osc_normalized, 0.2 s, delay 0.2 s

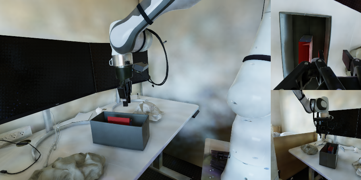R 464 -43 244, -4 -2 -100, -22 97 -2, 39. Camera 133 511 458, 44 -86 -24, -89 -45 -4

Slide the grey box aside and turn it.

[0.004, 0.000, 0.001, 0.006, 0.001, -0.003, 0.10]
